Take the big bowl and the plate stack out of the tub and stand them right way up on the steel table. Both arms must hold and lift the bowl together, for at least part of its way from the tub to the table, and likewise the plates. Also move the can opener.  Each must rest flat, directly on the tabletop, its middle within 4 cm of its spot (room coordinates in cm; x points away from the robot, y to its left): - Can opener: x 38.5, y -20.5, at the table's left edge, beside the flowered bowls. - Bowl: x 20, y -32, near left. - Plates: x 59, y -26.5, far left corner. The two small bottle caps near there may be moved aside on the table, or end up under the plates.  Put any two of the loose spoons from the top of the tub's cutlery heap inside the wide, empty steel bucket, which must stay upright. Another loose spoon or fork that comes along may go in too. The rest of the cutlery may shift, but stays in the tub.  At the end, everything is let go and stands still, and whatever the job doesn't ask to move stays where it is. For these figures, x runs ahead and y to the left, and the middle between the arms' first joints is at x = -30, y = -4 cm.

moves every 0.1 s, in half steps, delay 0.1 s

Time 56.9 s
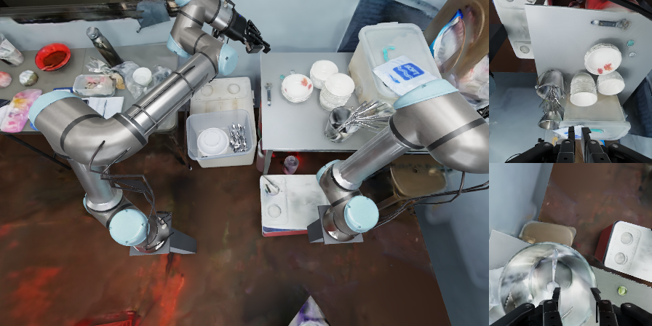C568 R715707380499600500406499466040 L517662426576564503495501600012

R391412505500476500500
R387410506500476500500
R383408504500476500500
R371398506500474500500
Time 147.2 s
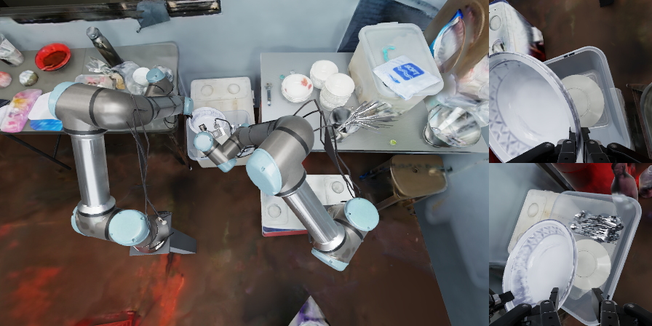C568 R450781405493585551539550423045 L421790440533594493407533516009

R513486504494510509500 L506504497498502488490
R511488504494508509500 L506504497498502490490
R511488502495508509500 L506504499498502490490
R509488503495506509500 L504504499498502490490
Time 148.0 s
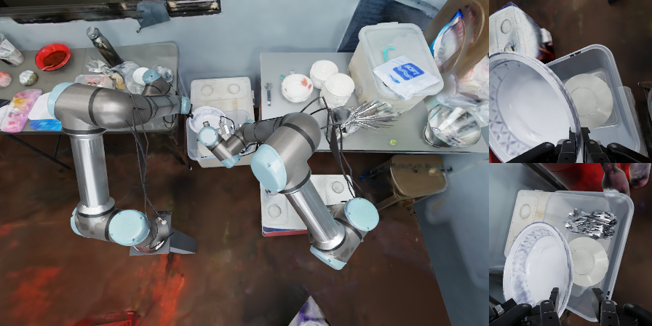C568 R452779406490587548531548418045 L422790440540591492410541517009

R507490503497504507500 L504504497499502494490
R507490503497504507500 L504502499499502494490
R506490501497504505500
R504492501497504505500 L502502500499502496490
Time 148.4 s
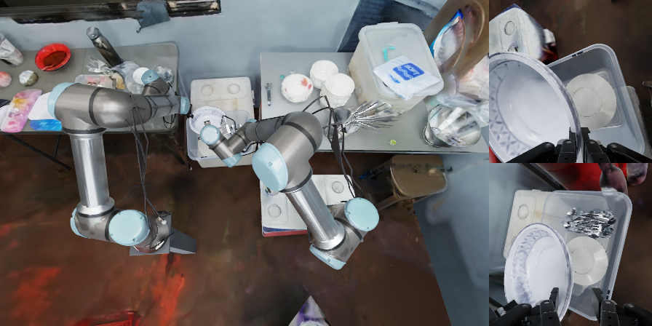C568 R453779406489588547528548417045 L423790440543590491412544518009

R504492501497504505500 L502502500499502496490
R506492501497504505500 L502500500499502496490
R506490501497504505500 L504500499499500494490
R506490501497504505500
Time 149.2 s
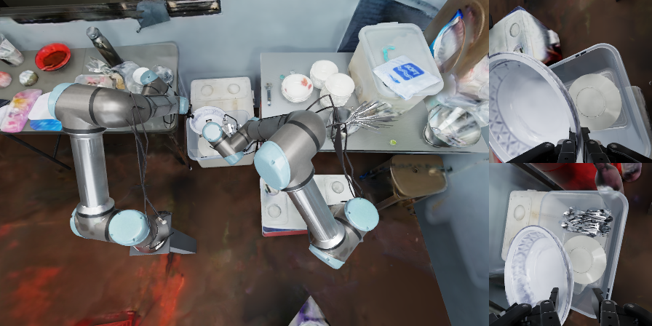C568 R454778406488589545525546415045 L423790440546588490414547518009

R500494500
hold
hold
hold
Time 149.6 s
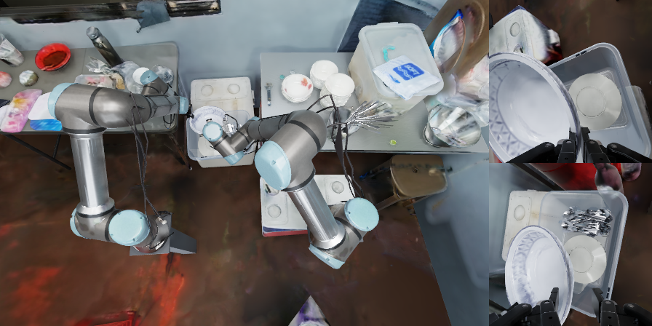C568 R454777406487589545524546415045 L423790440546588491414547518009

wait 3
R498504502496502501500
R497506505490502500500
R492508510480504501500
R488510514472506501500
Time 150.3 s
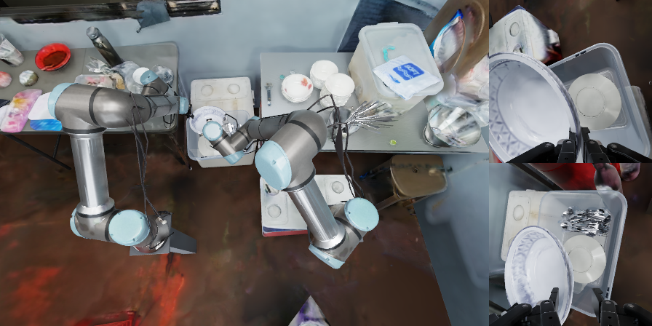C568 R454778407488590543524544414045 L423790440546588490413547518009

R490508512474506501500
R488510512472506501500
R490512512472508501500
R492512510476506500500
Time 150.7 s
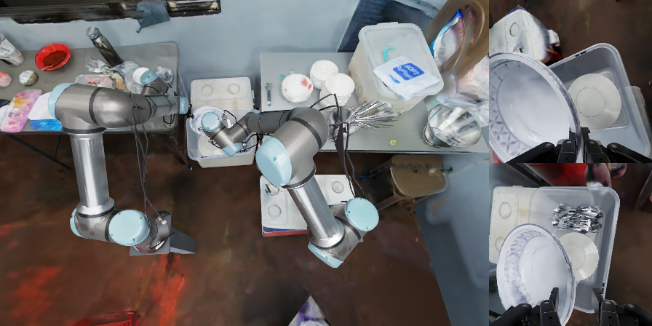C568 R453778408488593534522536409045 L423790440546588490413547518009

R494514509482504501500
R495516507486504500500
R495518507490502500500
R495518507492502499500
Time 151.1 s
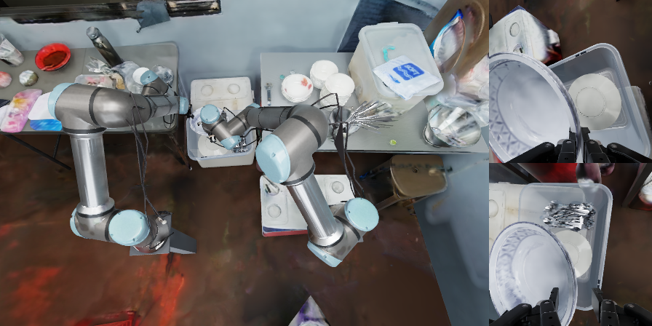C568 R452780409488596525520527406045 L423790440546588490414547518009

R497518507
R497518505
R499518504
R499516504
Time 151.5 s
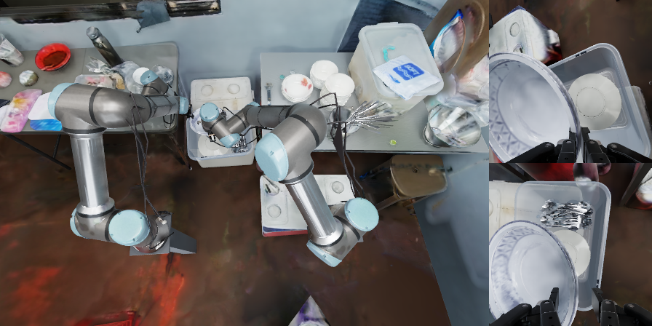C568 R451781410489597524519525405045 L423790440546588490414547518009

R498516502
R498514502
R498512502
R498512502
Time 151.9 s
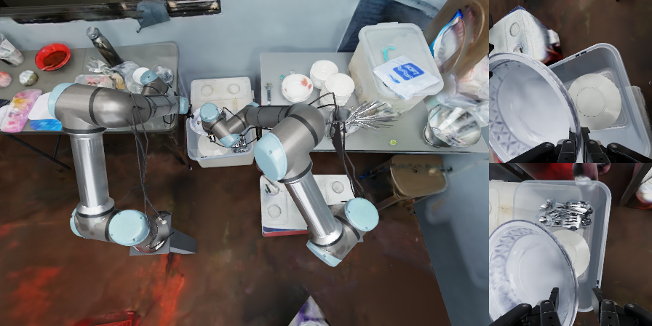C568 R451783410489597523519525405045 L423790440546588490414547518009

R498510502
R498512502
R498512502
R499512504
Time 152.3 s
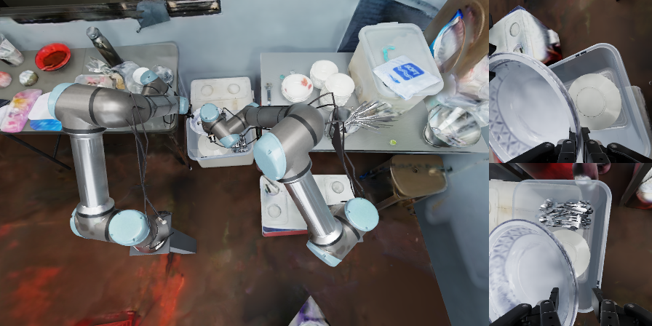C568 R451784410489597523519525405045 L423790440546588490414547518009

R499512504
R499512504
R498512502
R498510502
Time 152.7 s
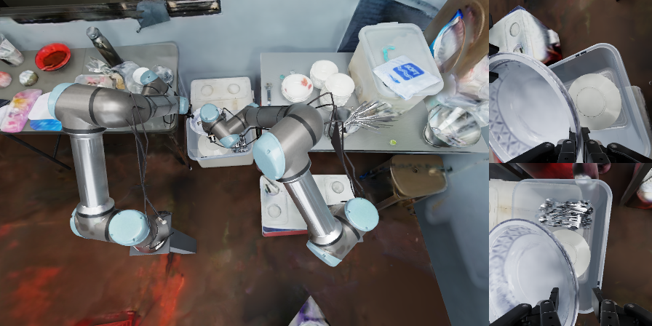C568 R451785411489597523519525405045 L423790440546588490414547518009

R498508502500500500460
R498506502500500500460
R500506500500500500460
R500506500
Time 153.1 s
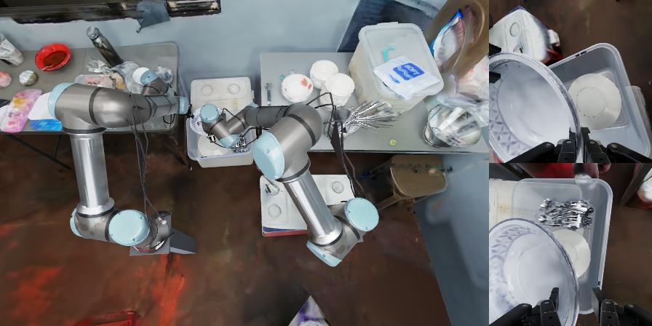C568 R451785411489597523519525405030 L423790440546588490414547518009

R500504500500500500470
R500504500500500500485
R500502500500500500490
R500500500500500500490
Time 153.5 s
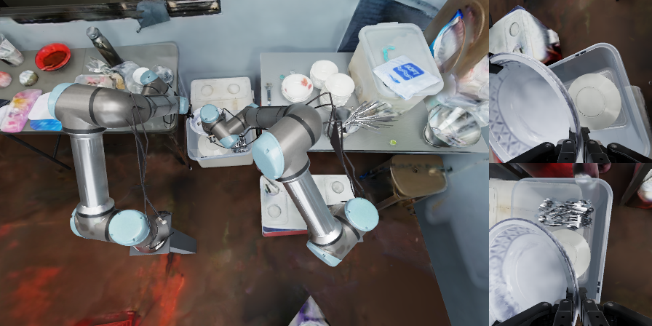C568 R451786411489597523519525405009 L423790440546588491413547518009

R500500500500500500490
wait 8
R506494499506500501490 L508490499504500499490
R514488500510500500490 L514480498510500498490
R520484499514498500490 L520474499512500500490
R526478496516498499490 L526468496516500499490
R528474495518498499490 L528466495516500499490
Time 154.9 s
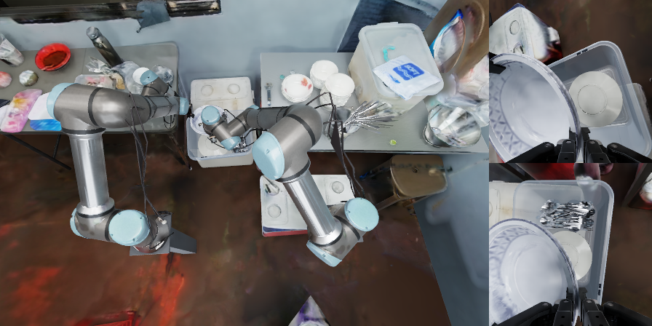C568 R453785411489596527519529406009 L425788440546588494414547520010

R528474495518498499490 L528464495518500499490
R530472495518498501490 L530462495518498499490
R530472495518498501490 L530462495518498499490
R530472495520498500490 L530462495518498501490
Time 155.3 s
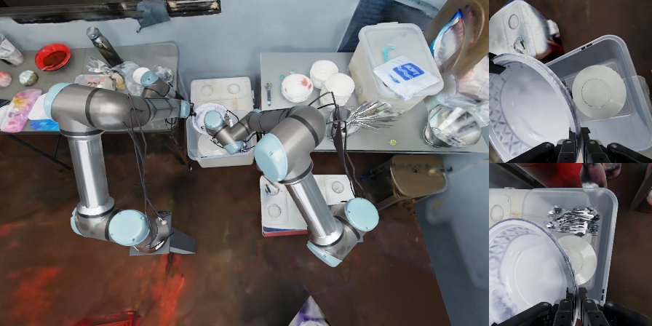C568 R456783410489594534520535409009 L428783440547588501414545523010

R526476496516498499490 L524468496514498500490
R526474496514498500490 L526470496512500500490
R528474495512500500490 L528472495510500500490
R532472494510500500490 L532472494508500501490
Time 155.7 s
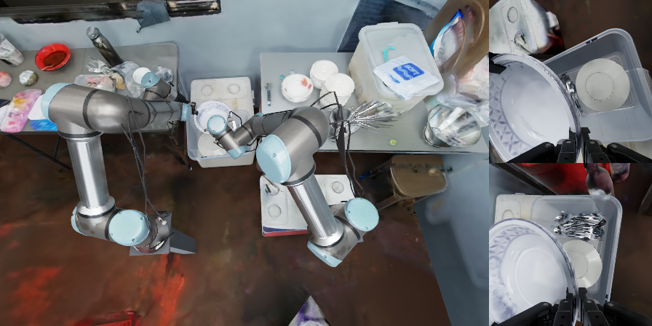C568 R460781410489591540521541411009 L432779439547588506414544525010

R535470494508500501490 L533470494508500501490
R537470493508500501490 L535470494508500501490
R538470495508500499490 L535470494508500501490
R538470495508500499490 L537470493508500501490
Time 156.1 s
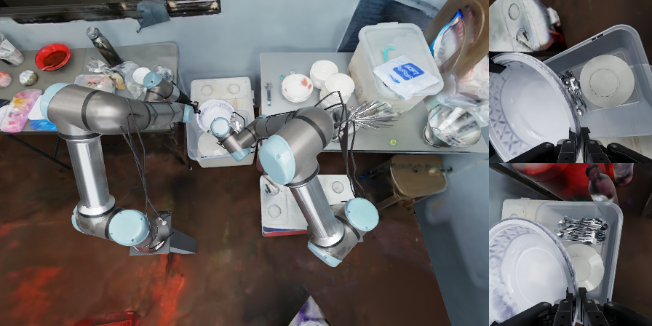C568 R464778409489590543521544413009 L436776438547588509414544527010

R536470496508500499490 L533472494508498501490
R565452491 L565454489
R597432485 L595436483
R624414478 L624418478
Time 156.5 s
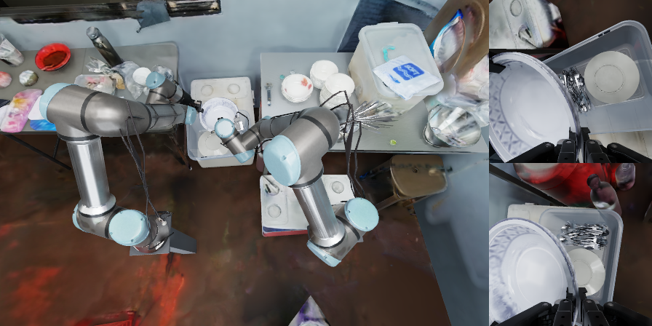C568 R470774408489589545521546414009 L442771438547587512414543528010

R644402475 L643408473
R653396471 L653402471500502500490
R618418477 L618424477
R622418477 L622422477
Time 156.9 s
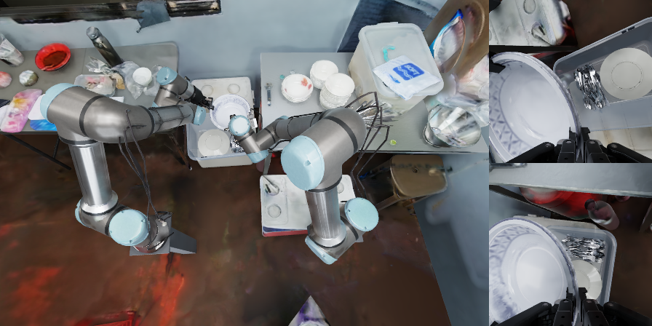C568 R487763405490589545521546414009 L459760435547587512414543528010

R624416476 L624420476
R638408474 L638412476
R650400474 L650404474
R618422477 L618426479
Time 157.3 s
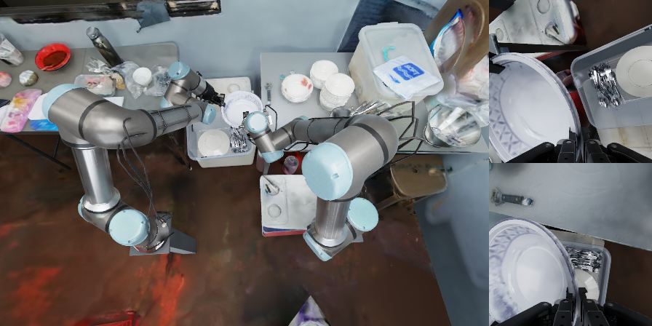C568 R502753403489589545521547414009 L474750432547587512414543528010

R620420477 L620424479
R624418476 L624422478
R638408474500502502490 L638412476
R645404472 L646408474
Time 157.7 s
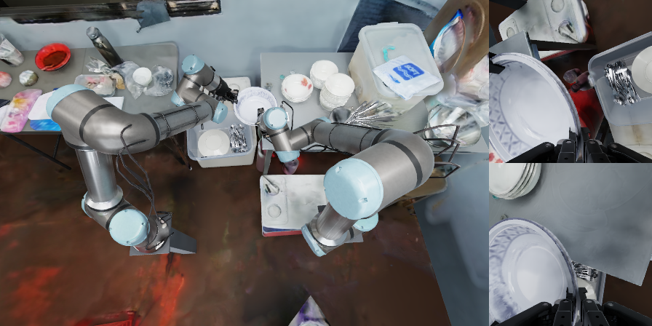C568 R517743400489589545521547414009 L489741430547587512414543528010

R647402472 L650406474
R624426476 L626428476500502502490
R600448478 L602450480
R578470482 L578470484
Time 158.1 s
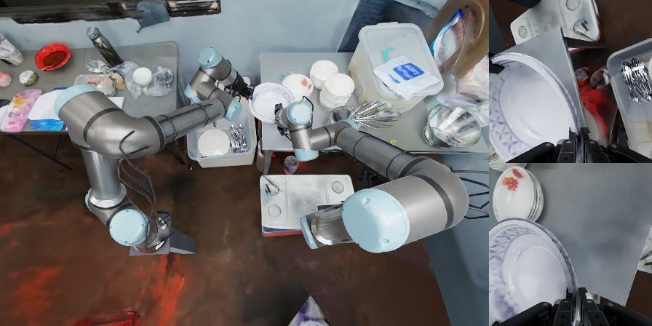C568 R532734398489588545520547414009 L504731427547587512414543529010

R560484485 L563486487
R552496487 L553500491
R547506490 L549510491
R545512490 L547516492
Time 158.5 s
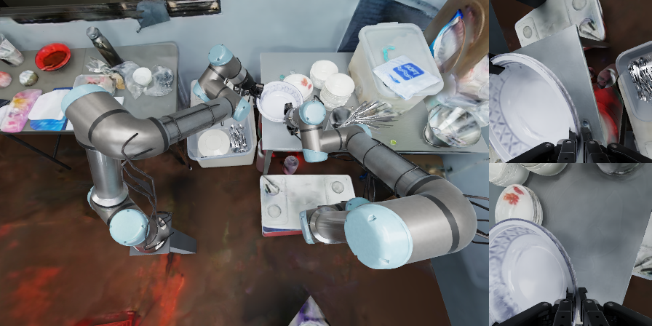C568 R541731396489588546520547414009 L513729425547588511414542529010

R537512491 L539516493
R537514491 L539518493
R537516491 L539520493
R539518491 L541522493
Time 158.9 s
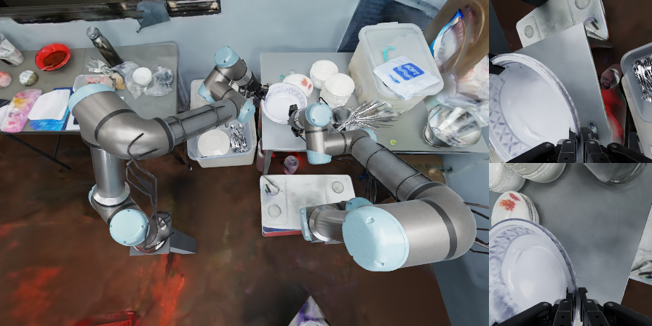C568 R545733395489588545520547414009 L518730424547588511414542529010

R535516492 L537520493
R535516492 L537522493
R537516491 L539522493
R539518491 L541522493
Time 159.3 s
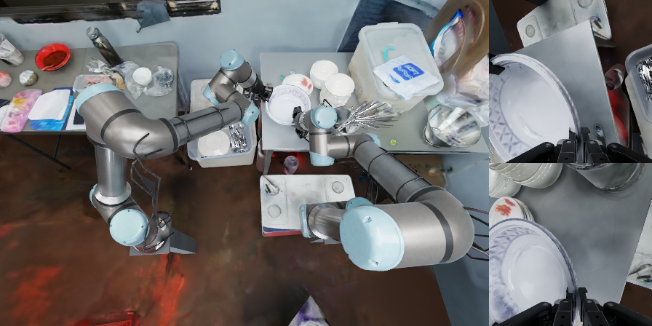C568 R549735394489588545520547414009 L522732423547588511414542529010

R535516492 L537520493
R535516492 L537522493
R537518491 L539522493
R539518491 L541524493
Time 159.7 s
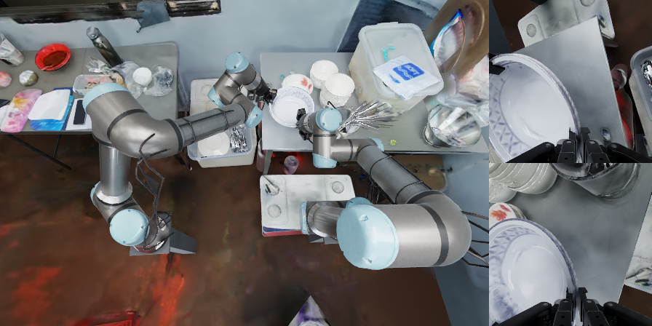C568 R554737393489588545520547414009 L526735422547588511414542529010

R535516492 L535520494
R533518492 L535524494
R533522492 L535526494
R533526492 L535530494
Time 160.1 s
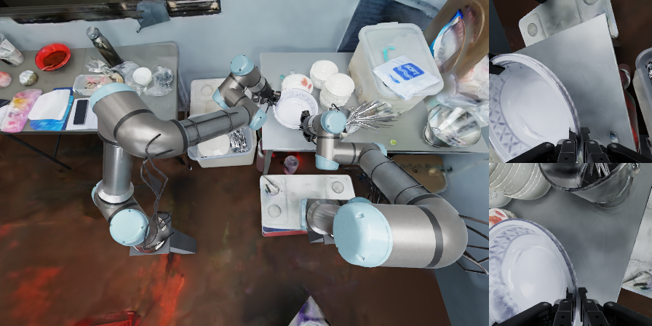C568 R559740392489588545520547414009 L531737422547588511414542529010

R527522493 L530526495
R523524494 L526530496
R519528495 L522532496
R513524496 L516528499
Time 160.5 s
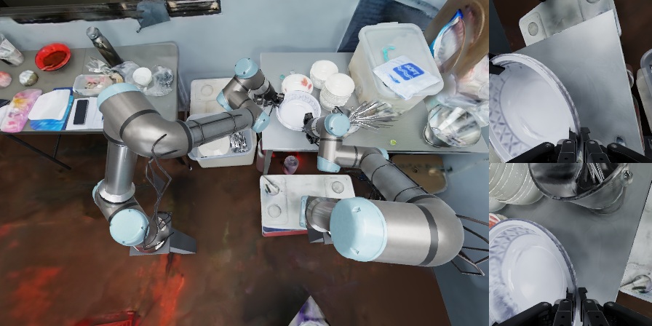C568 R562743391489588546520547414009 L534740421547588511414542529010

R510526496 L512530500
R506526497 L508532501
R504526497 L506532501
R502526498 L504532499
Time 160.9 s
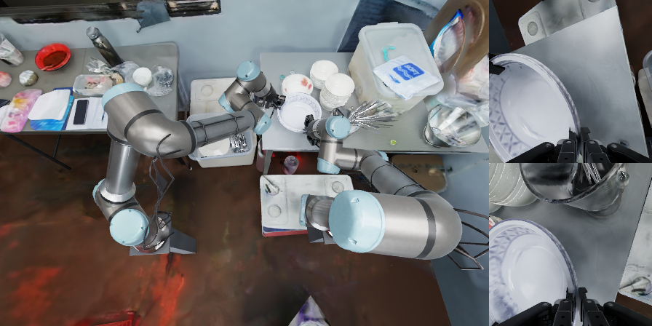C568 R563746391489588546520547414009 L536743421547588511414542529010

R502526498 L502532500
R500526498 L500530500
R500524498 L500530500
R500518498 L500524500
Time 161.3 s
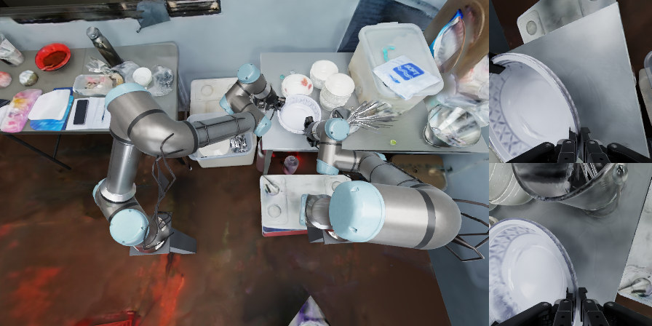C568 R563748391489588546520547414009 L536746421547588511414542529010

R500516498 L500522500
R500514498 L500520500
R500514498 L500520500
R500514498 L500520500
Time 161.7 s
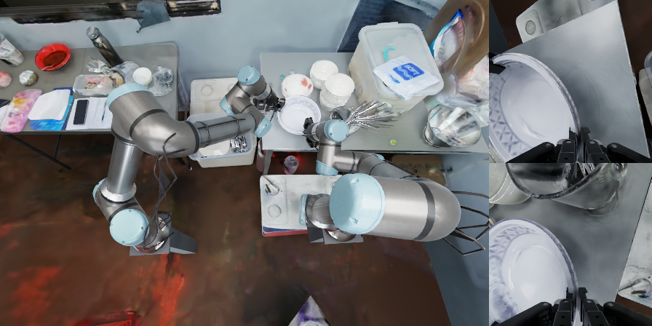C568 R564751391489588546520547414009 L536748421547588511414542529010

R498514498 L498520500
R498514498 L498518498
R498512498 L498518498
R498510498 L498516498
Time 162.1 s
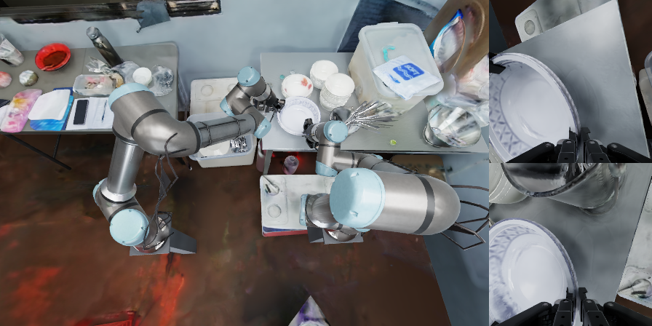C568 R564752391489588546520547414009 L536749421547588511414542529010

R500510498 L500516500
R500510498 L500516500
R500508498 L500516500
R500508498 L500516500
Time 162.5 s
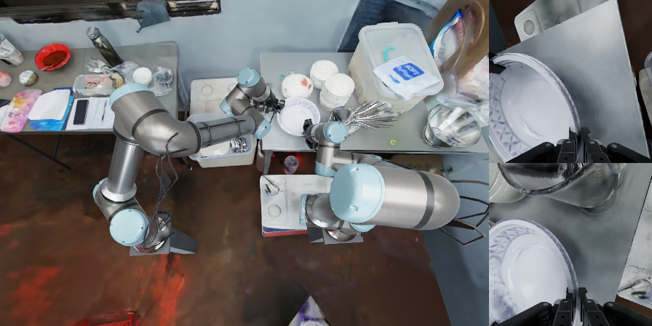C568 R563753391489588546520547414009 L536751421547588511414542529010

R500506498 L500514500
R498506500 L498514500
R498506500 L498514498
R498508500 L498514498
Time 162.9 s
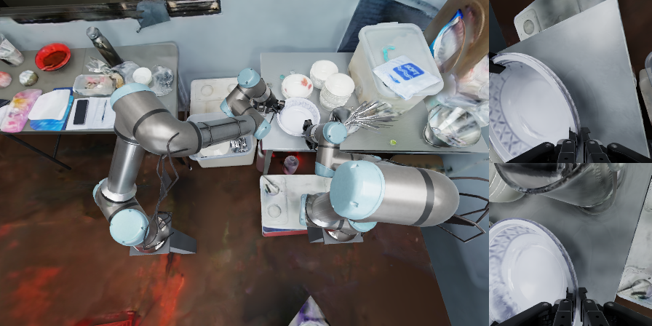C568 R564754391489588546520547414009 L536751421547587511414542529010

R498508500 L498514498
R500508498 L500514498
R500506498 L500512498
L500510500
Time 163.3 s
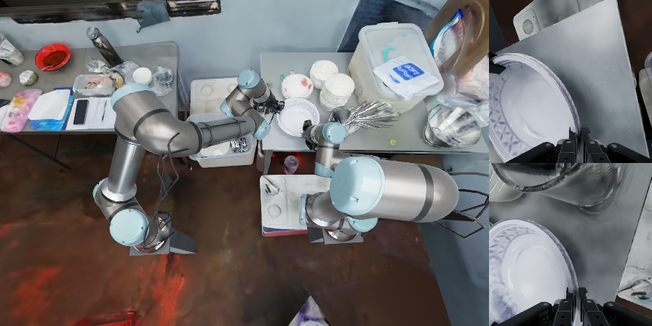C568 R563755391489588546520547414009 L536752421547588511414542529010

L500510500
L500508500
L500508500
L498506500
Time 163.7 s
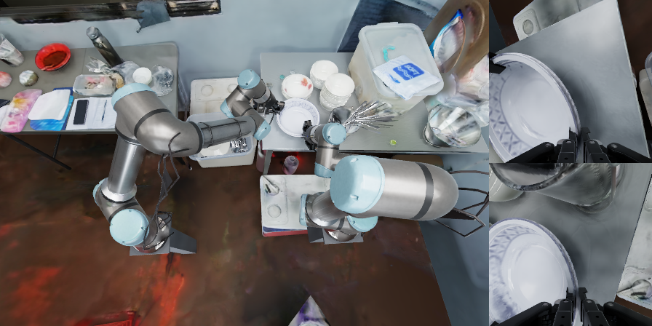C568 R563756391489588546520547414009 L536753421547588511414542529010

L498504500
hold
hold
R500498502500500498530 L498500500500500500530
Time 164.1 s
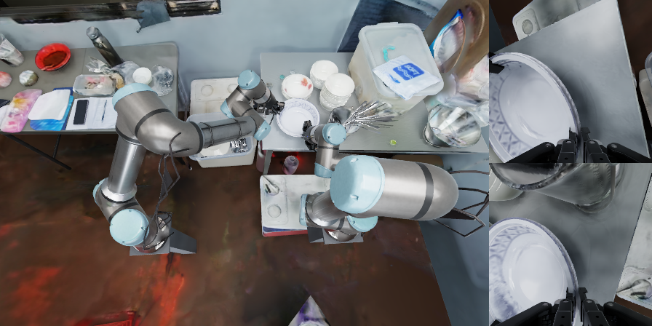C568 R563756391489588546520547414010 L536753421547588511414542529009

R500498502500500498530 L500500500500500500530
R500498502500500498530 L500500500500500500530
R500498502500500500530 L500498500500500500530
R500500500500500500519 L500498500500500500520
